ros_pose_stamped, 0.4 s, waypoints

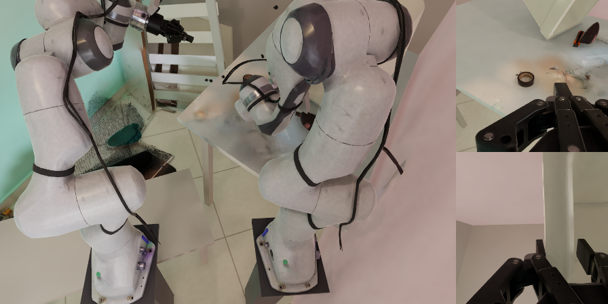R 452 -415 363, 28 -84 46, 31 -37 -87, 40. L 719 36 240, -6 -91 -42, -100 7 0, 1. Camera -300 -9 916, 58 -7 -81, -7 -100 4
right_pose: {position: {x: 0.4523, y: -0.4155, z: 0.3631}, orientation: {x: -0.036, y: 0.518, z: -0.828, w: 0.212}}
right_gripper: {position: 0.0404}
left_pose: {position: {x: 0.7193, y: 0.0362, z: 0.2404}, orientation: {x: 0.574, y: -0.616, z: 0.368, w: 0.395}}
left_gripper: {position: 0.0005}

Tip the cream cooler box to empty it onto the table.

right_pose: {position: {x: 0.4526, y: -0.4202, z: 0.3613}, orientation: {x: -0.044, y: 0.527, z: -0.822, w: 0.210}}
right_gripper: {position: 0.0701}
left_pose: {position: {x: 0.7192, y: 0.0364, z: 0.2406}, orientation: {x: 0.574, y: -0.616, z: 0.368, w: 0.395}}
left_gripper: {position: 0.0000}
